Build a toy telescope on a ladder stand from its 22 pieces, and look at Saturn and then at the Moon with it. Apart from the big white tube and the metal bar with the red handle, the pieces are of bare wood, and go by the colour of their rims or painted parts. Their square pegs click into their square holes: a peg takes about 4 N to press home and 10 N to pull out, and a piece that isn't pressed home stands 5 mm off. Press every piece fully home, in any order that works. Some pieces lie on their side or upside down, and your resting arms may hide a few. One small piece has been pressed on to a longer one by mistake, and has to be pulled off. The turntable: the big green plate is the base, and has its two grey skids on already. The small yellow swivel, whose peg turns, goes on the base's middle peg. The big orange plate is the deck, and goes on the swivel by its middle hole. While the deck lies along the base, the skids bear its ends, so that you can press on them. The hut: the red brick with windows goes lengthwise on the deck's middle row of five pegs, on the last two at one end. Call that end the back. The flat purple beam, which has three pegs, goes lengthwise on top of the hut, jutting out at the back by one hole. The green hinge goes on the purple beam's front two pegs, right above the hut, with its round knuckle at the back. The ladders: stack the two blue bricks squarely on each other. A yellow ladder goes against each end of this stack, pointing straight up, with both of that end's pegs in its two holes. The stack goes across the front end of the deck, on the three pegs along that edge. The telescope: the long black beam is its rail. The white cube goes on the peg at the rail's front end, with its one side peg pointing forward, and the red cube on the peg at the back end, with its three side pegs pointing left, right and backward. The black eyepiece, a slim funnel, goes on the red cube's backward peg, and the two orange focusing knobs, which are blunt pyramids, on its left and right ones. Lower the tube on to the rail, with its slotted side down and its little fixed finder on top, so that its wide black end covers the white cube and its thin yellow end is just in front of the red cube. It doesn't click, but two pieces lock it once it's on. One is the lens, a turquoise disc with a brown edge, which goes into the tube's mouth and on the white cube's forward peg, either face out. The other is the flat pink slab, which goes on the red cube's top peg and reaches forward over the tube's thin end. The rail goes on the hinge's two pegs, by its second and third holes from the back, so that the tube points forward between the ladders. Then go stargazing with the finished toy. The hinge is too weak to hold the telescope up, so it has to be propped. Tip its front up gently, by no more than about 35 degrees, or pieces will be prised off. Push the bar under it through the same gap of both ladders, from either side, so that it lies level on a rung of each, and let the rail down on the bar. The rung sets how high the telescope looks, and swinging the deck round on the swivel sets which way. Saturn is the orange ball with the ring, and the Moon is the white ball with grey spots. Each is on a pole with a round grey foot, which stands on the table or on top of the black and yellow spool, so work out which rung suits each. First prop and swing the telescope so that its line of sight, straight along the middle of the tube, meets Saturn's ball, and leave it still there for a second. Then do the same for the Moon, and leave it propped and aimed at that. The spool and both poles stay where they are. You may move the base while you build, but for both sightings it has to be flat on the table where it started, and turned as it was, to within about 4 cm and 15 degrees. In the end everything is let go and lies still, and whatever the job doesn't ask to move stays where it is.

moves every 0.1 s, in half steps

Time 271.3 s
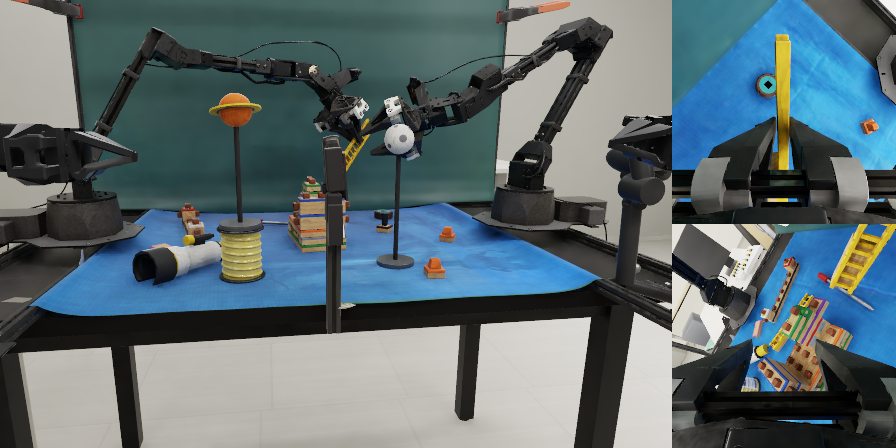C513 R512517517409534524541571558055 L511519555558576531569475432006

R516510539495540510500 L506464502506500492495
R518512533500540508500 L506466502504500494495
R520514531502540504500 L506468502504500494495
R515512517504526502500 L504472500504500496495
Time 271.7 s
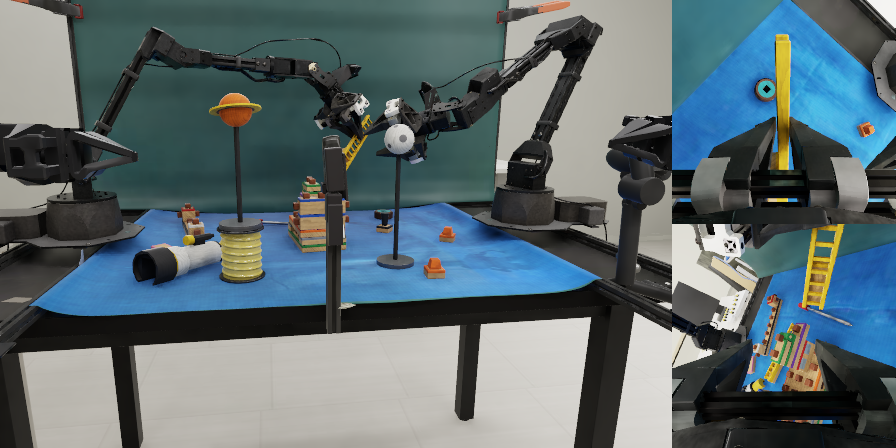C513 R515517523416529545550575544055 L512516556559574532568475432006

R513512513504524500500 L502482500
R514510509506526500500 L502490500
R512508505506526500500 L502496498
R510506497508524500500
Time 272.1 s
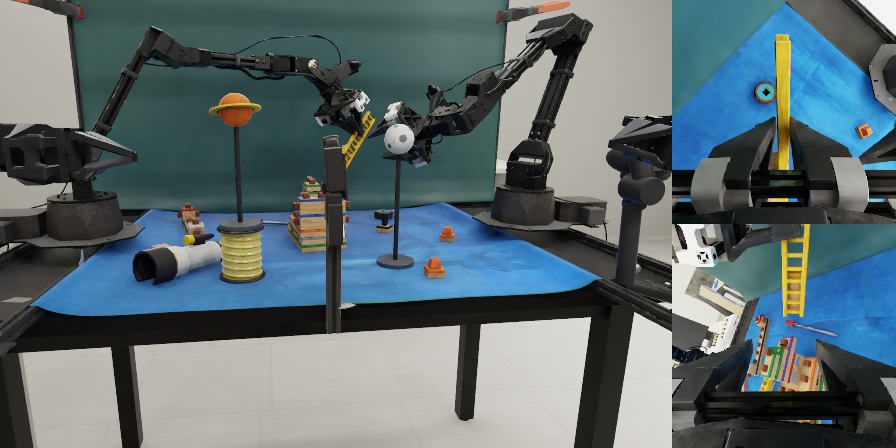C513 R518519525424528559556574537055 L512515556560573532568475431006

R510504495510522499500
R511504491512522499500
R509504490510518499500
R502502492508510498500
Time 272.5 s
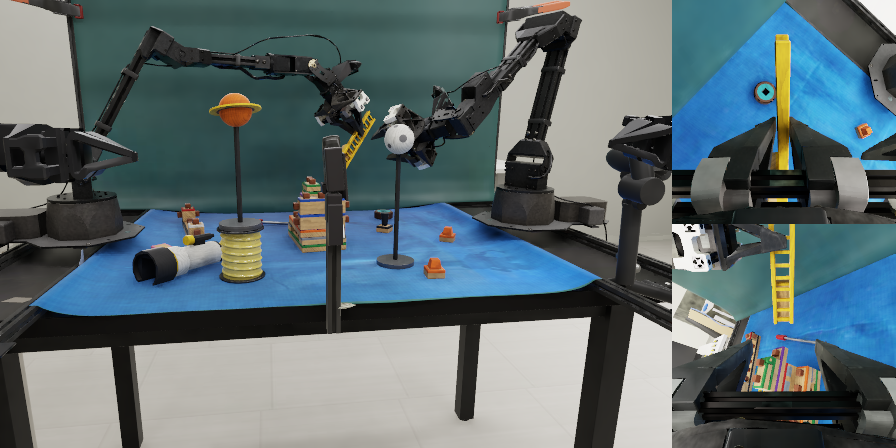C513 R521520524432526569560573532055 L512514556560573532568475431006

R498502494506502498500
R496502496
R496502496
R494502494
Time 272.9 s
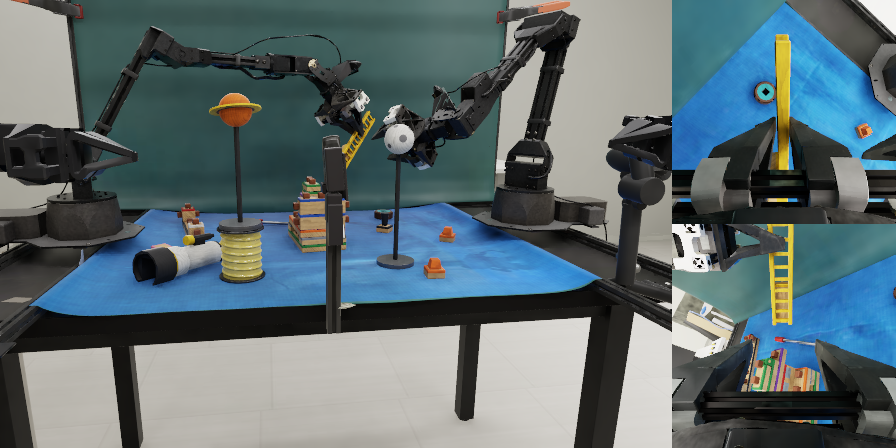C513 R521520525433525570561572532055 L512514556560573532568475431006

R494502494
R496500496
hold
hold
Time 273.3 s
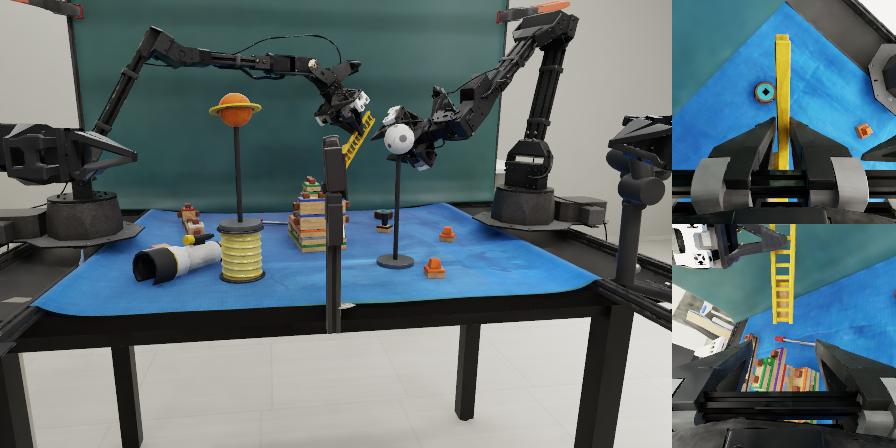C513 R520520524433525570561572533055 L512514556560573532568475431006

hold
hold
R487502509
R475504519
R464510534500500502500
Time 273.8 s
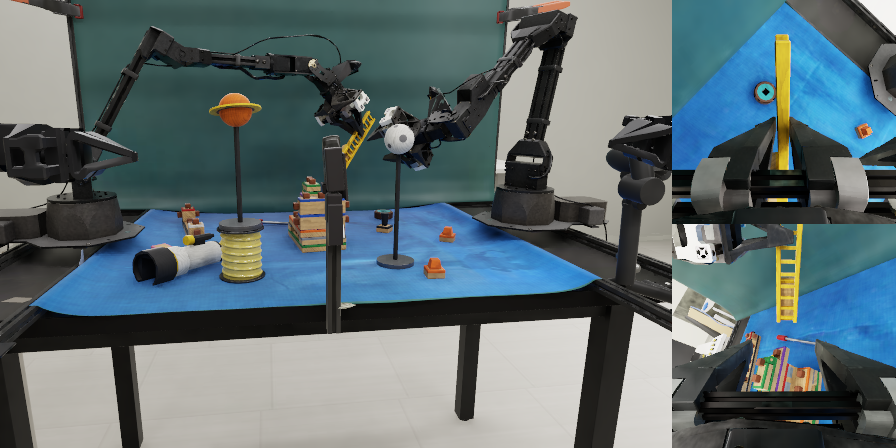C513 R517520525432524569560572535055 L512514556560573532568475431006

R464510540
R468512538
R481506525
R483506521
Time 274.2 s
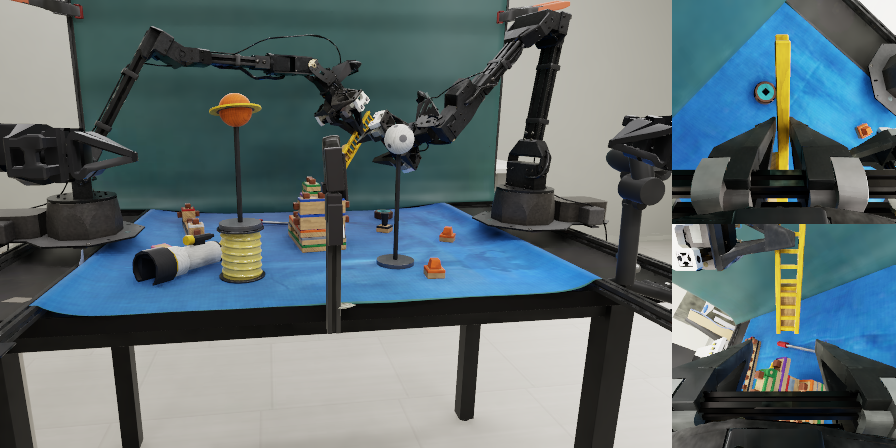C513 R512522530431523569560572535055 L512514556560573532568475431006

R485504521
R487506523
R489506521
R489506519
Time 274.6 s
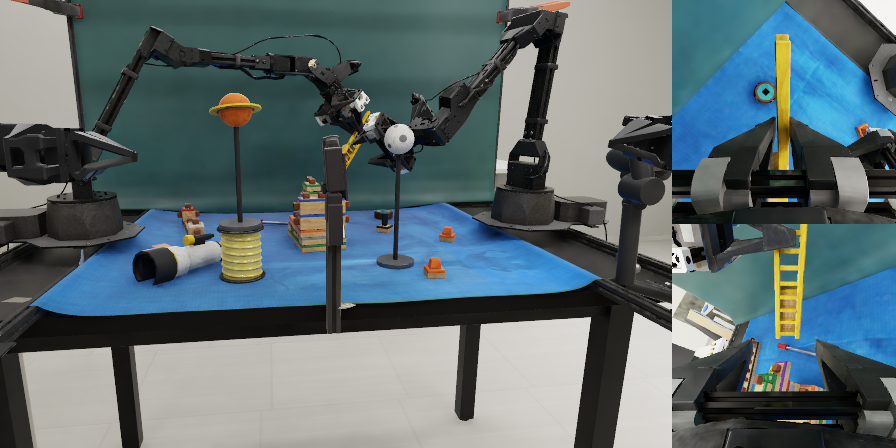C513 R510523532431523569560572535055 L512514556560573532568475431006

R491504520
R491502520
R493502518
R495500514
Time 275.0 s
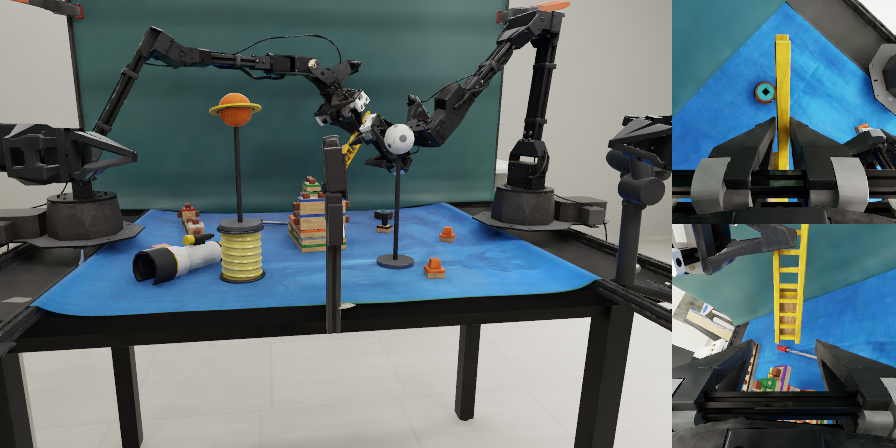C513 R508524534431523569560572535055 L512514556560573532568475431006

R499500510
R502500508
R502500508
R502500508
R502500508
R502498508
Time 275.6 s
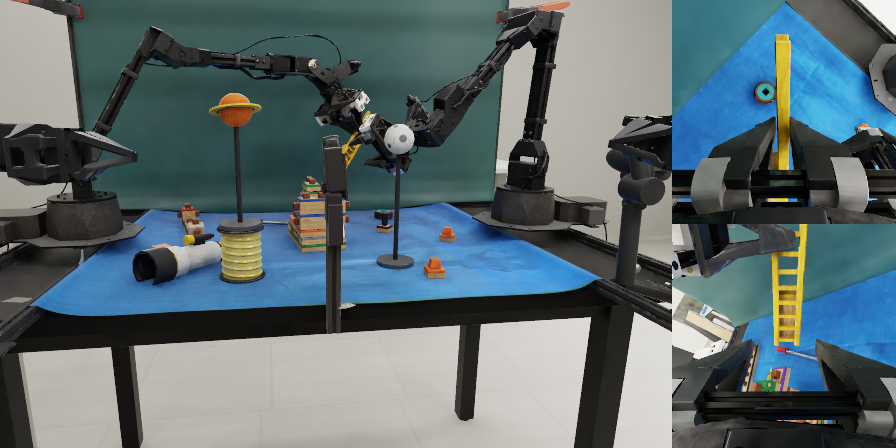C513 R508524535432524569560572535055 L512514556560573532568475431006

R502500504
hold
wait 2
R487508517498498500500
R476512531496496500500
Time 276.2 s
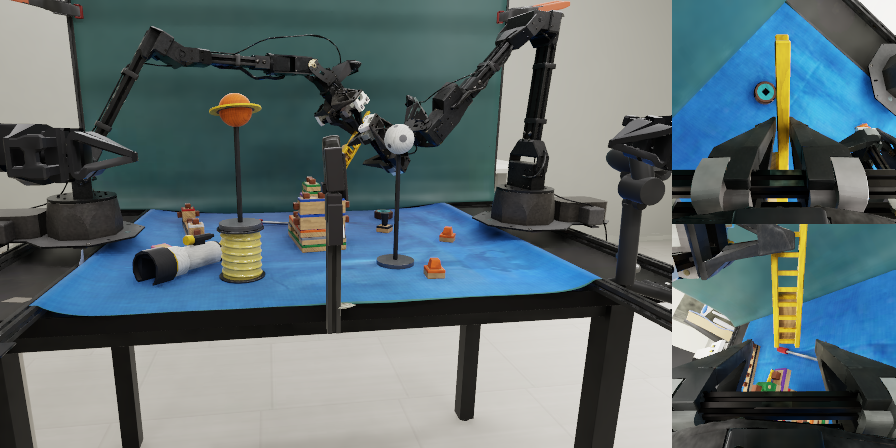C513 R507524536431524568560573534055 L512514556560573532568475431006

R476516533
R476512527
R477510521
R479508517
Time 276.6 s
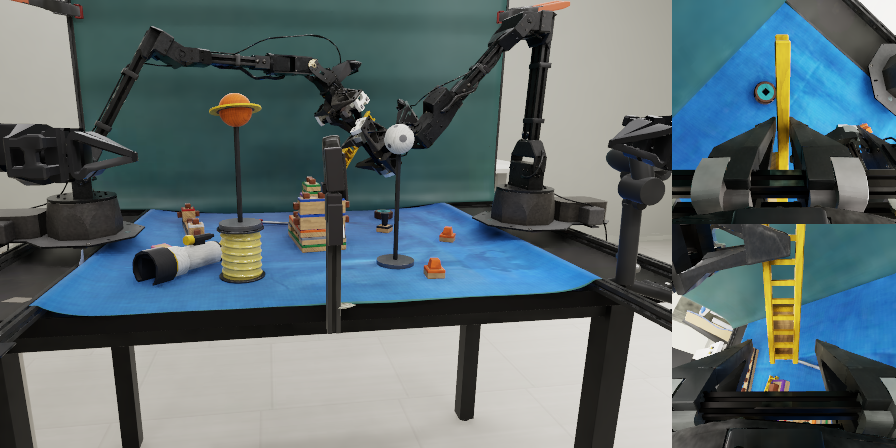C513 R503526541431525568559573534055 L512514556560573532568475431006

R485508513
R487504511
R487504509
R489504511
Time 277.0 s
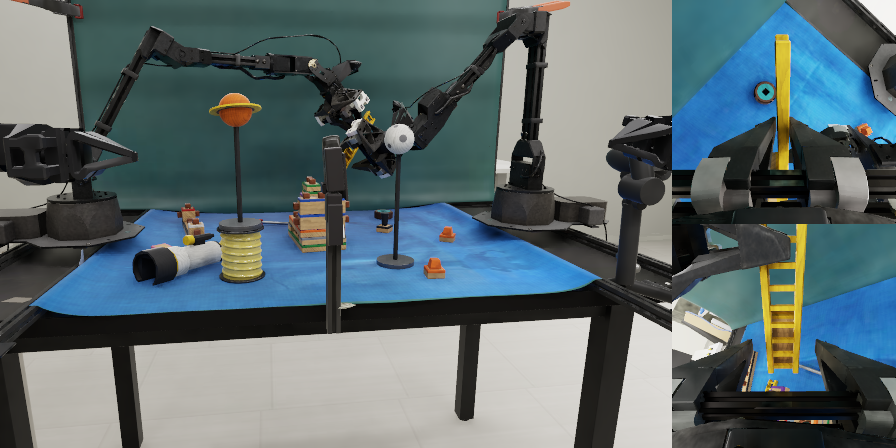C513 R500527544431525568560573534055 L512514556560573532568475431006

R487504511
R489504511
R494504508
R496500504
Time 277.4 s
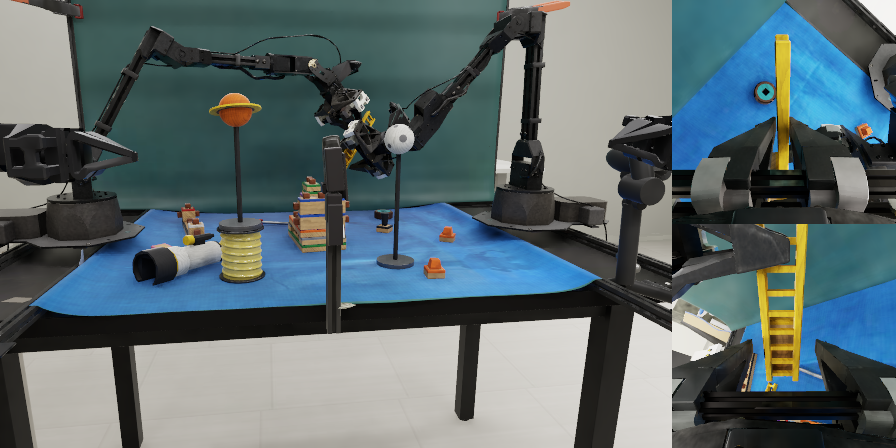C513 R499527545431525568560573534055 L512514556560573532568475431006

hold
hold
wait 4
R500502500498500500465
R500500500498500502465
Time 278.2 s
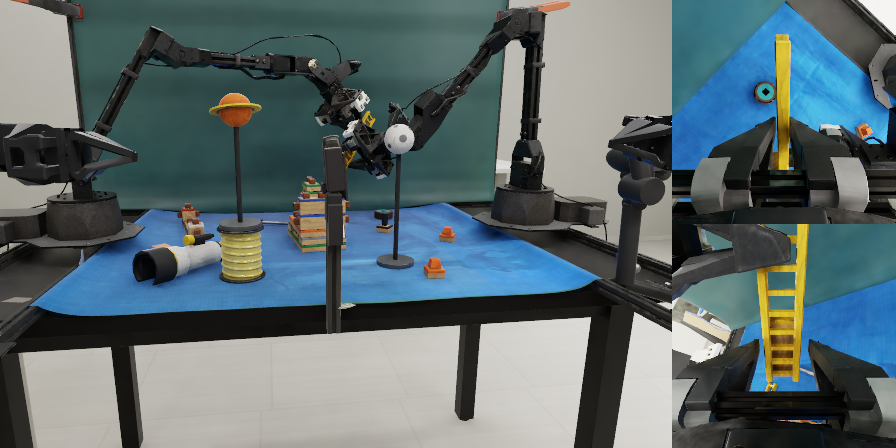C513 R499528545431525567559573534037 L512514556560573532568475431006

R500500500500500502478
R500500500500500500490
R500500500500500500491
R500498500500500500491
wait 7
L500502500500500500514
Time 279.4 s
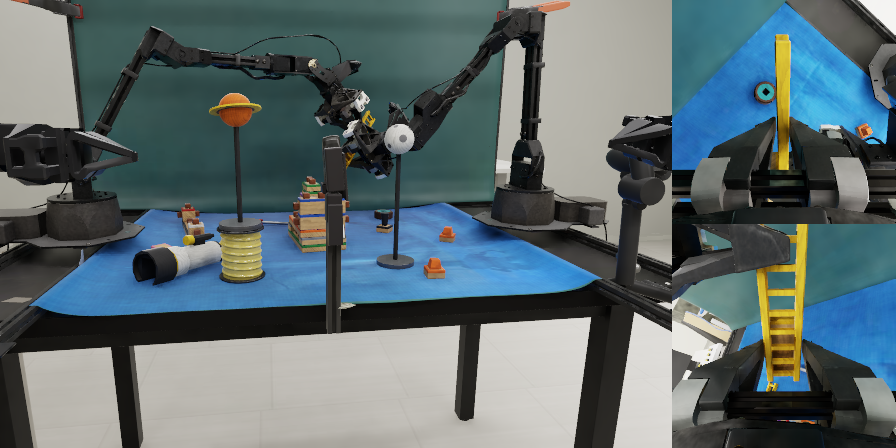C513 R499528545431525567559573534031 L512514556560573532568475431007

L500502500500500500513
L500500500500500500510
hold
hold
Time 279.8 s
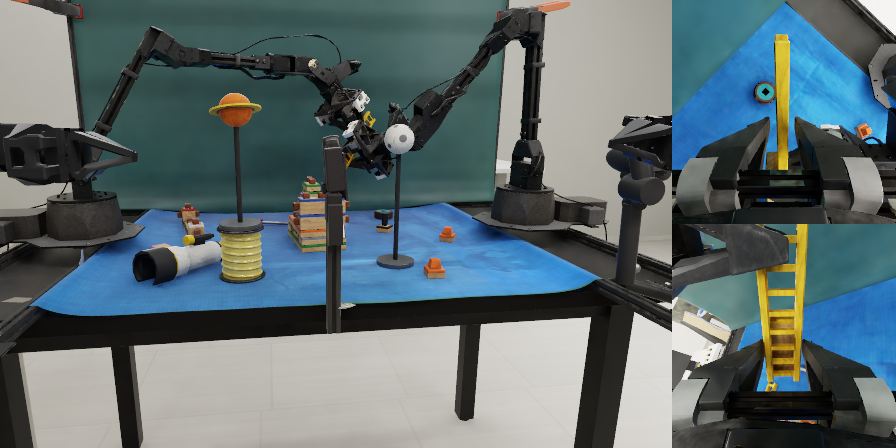C513 R499528545431525567560573534031 L512514555560573532568475431018

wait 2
L490492495
L480478491
L467460482
L459446478
L455446473
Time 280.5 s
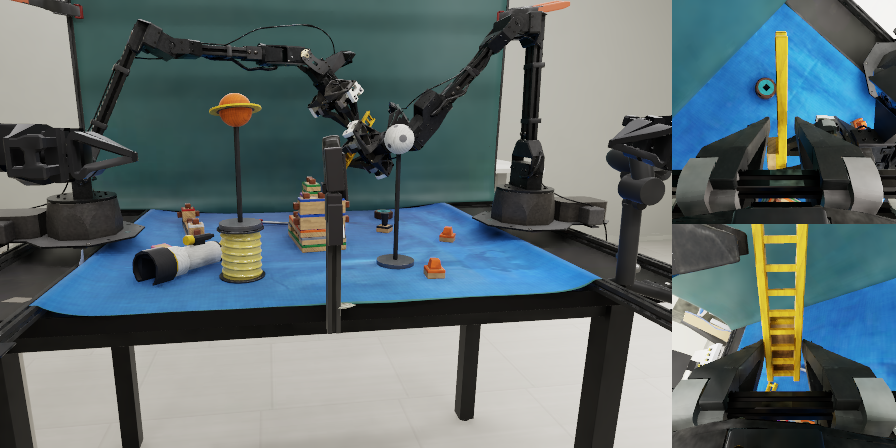C513 R499528545431525567559573534031 L507508553560573532568475431018

L453448475
L469468484
L484488491
L492504496
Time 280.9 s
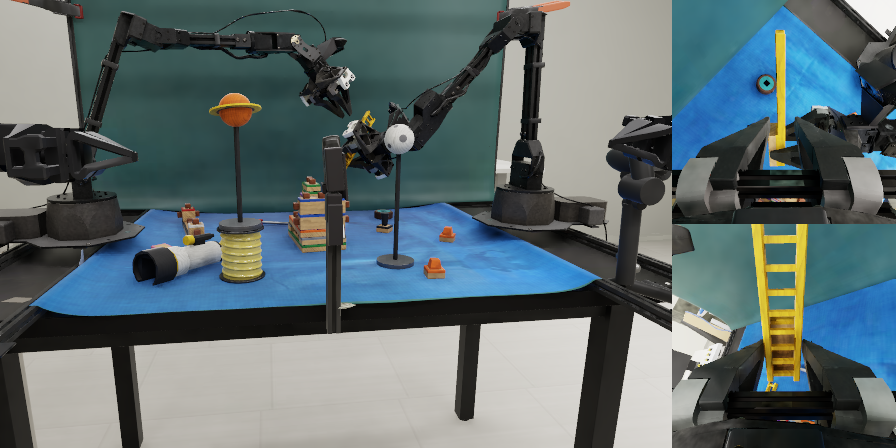C513 R499528545431525567559573534031 L503502550560573533568475431018

L496506498
L496504498
L496502498
L496502498
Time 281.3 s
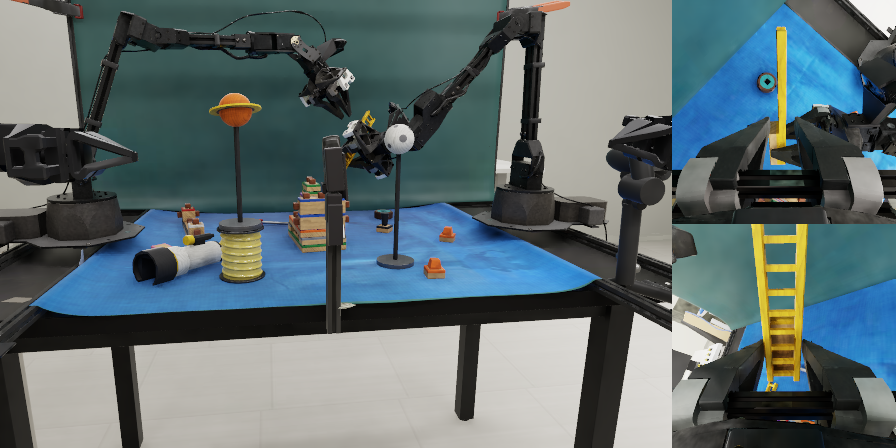C513 R499528545431525567559573534031 L503502550560573532568475431018

hold
hold
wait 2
R515494489502498500490
R531488476504498500490
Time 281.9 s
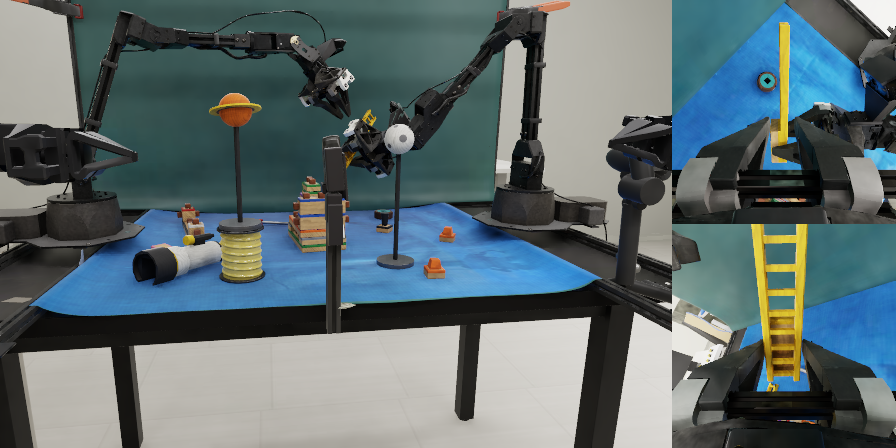C513 R500526545431524568559573534031 L503503550560573532568475431018

R527494475518494495490
R515504475529486490490
R503510480535482488490
R499516480537480486490
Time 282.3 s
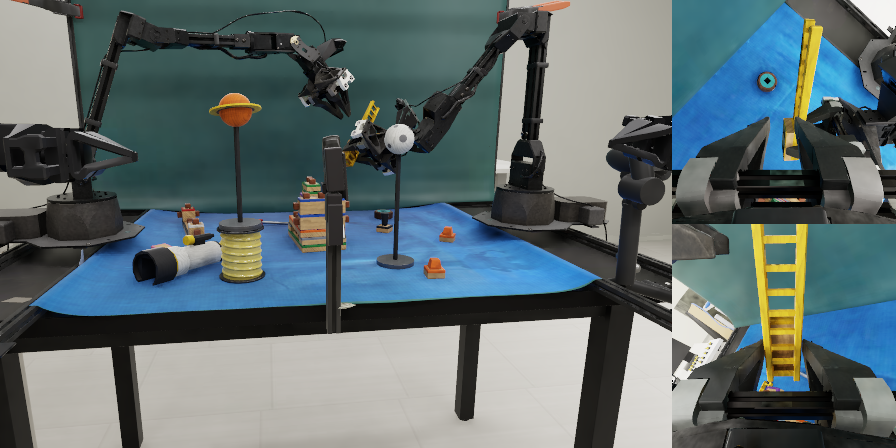C513 R502525542427516567559564550031 L502503550560573532568475431018

R497520476537478486490
R498522472537478488490
R496522468537476488490
R498526464535474488490
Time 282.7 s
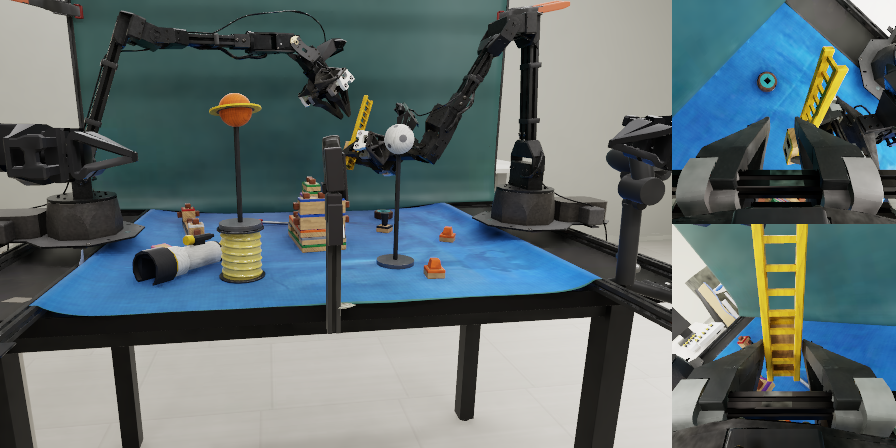C513 R501526539420506559554547570031 L502503550560573532568475431018

R498526458533472490490
R498528456533472490490
R501532450533470490490
R503532448531468490490
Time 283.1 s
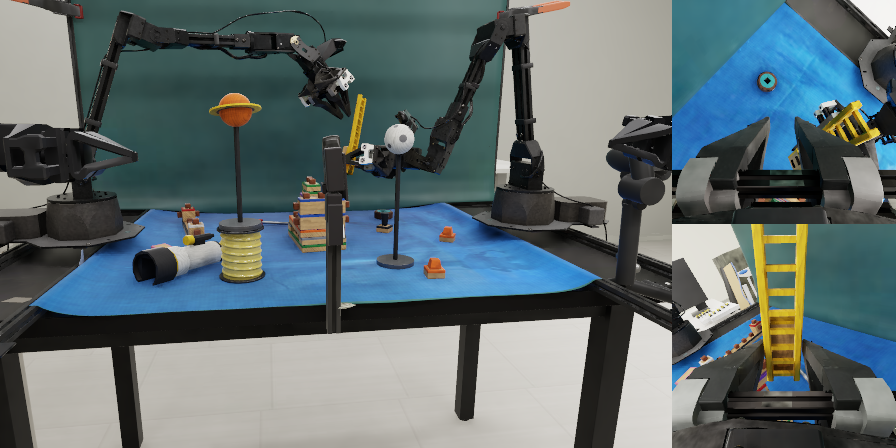C513 R500528531411498545543529586031 L502503550560573532568475431018

R507534444529468492490
R509538442527468491490
R515542441525466491490
R520544437522464493490
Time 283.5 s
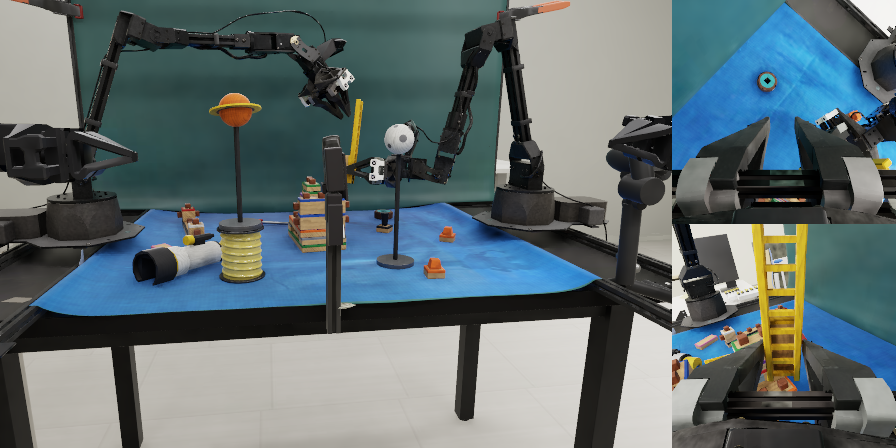C513 R500533521403495525524512596031 L502503550560573532568475431018

R524548433518462493490
R528550431516462493490
R534554434512464493490
R538554436510464493490
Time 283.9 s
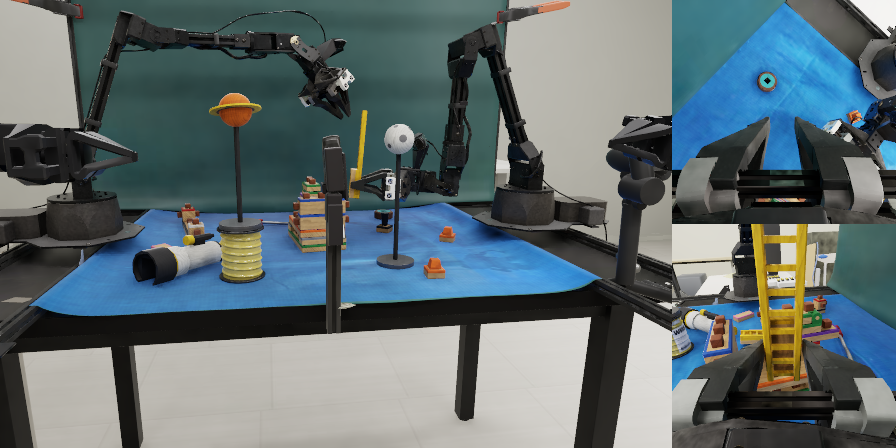C513 R504539508400495501501501600031 L502503550560573532568475431018

R533542454506474492490
R532538464502478492490
R534540468500480492490
R534538472500482494490
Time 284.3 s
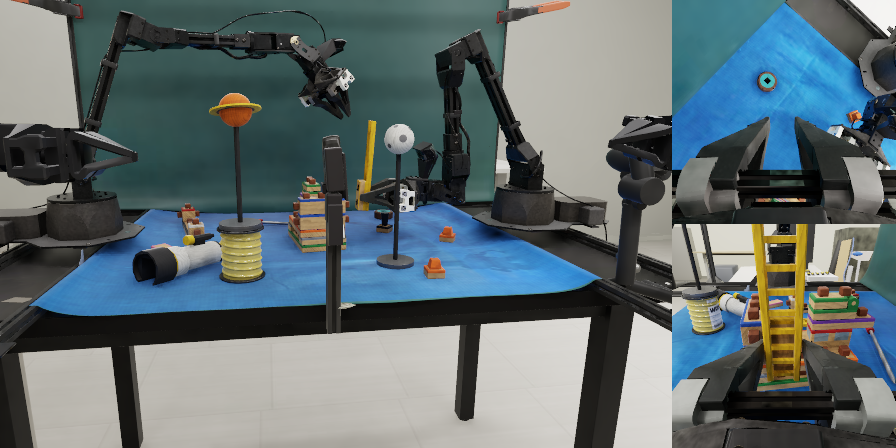C513 R508544500401496486486498599031 L502503550560573532568475431018

R529534478498486494490
R523528487498492494490
R523524491498494492490
R522524493498496492490
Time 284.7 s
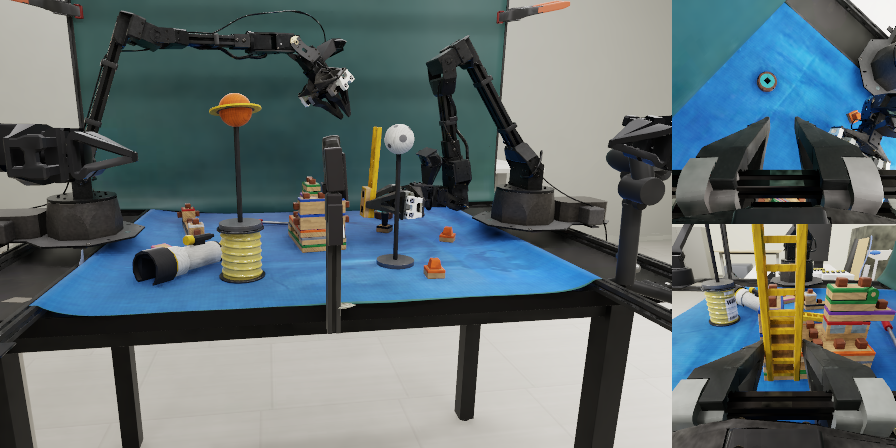C513 R510547497402496479479498598031 L502503550560573532568475431018

R520524493498496492490
R520524493498496494490
R523524491498494494490
R521522491498494494490
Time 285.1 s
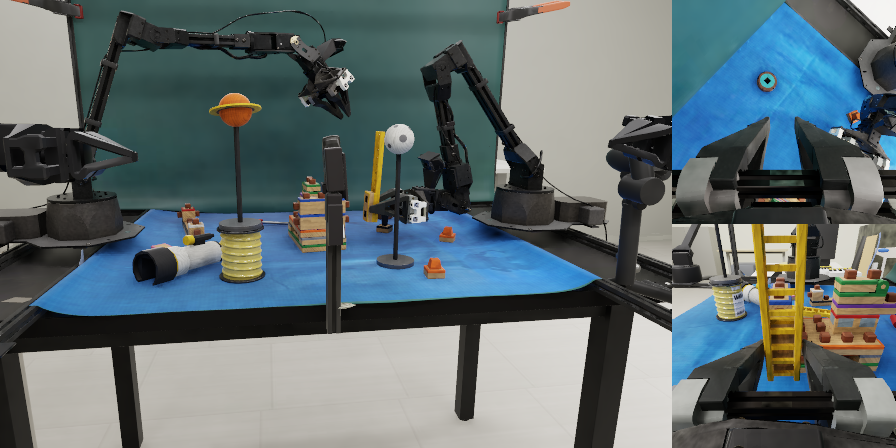C513 R512549495403496476476499597031 L502503550560573532568475431018

R518520495498496494490
R516516501498500494490
R514516503
R514514503
R514512503
R514512503
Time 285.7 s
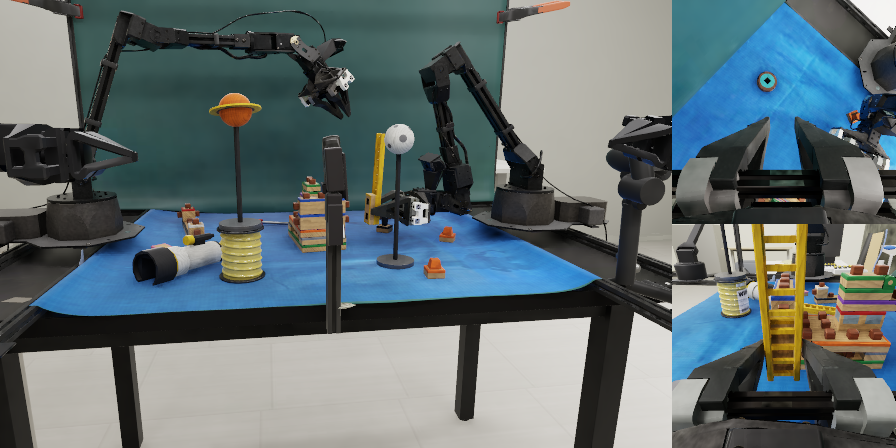C513 R512551495403497474474499597031 L502503550560573532568475431018

R514512505
R510510503
R506506500
R504504500
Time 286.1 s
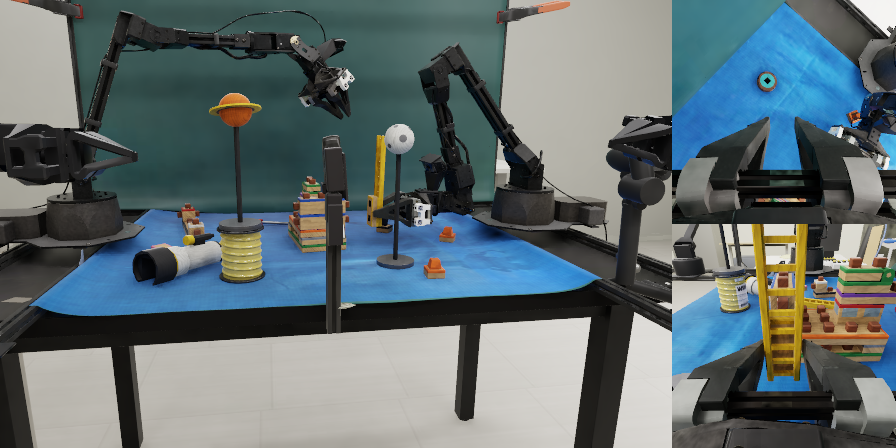C513 R513552495403500475475500597031 L502503550560573532568475431018

hold
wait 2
R500500500500500500490 L493496486500502502500
L488492467500504502500
L489508447502510506538
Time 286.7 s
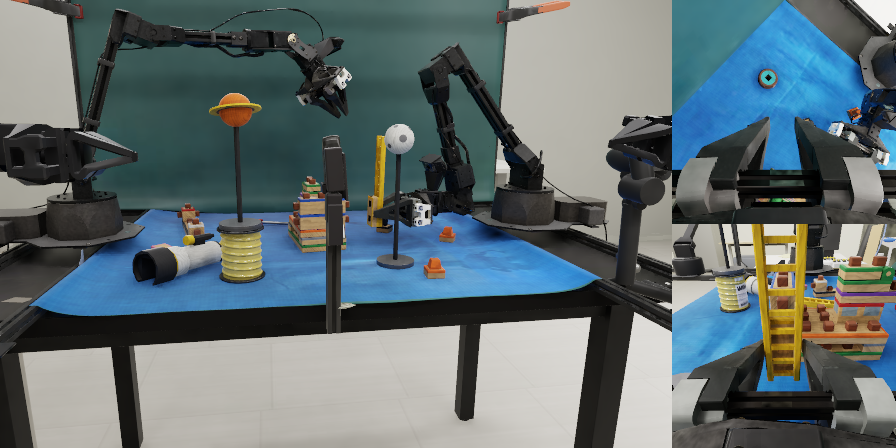C513 R514552495403500475475500597031 L500502548559574532568476431024

L498524426502516508538
L504532424502516508525
L504536424504516508507
L498538426505516510500
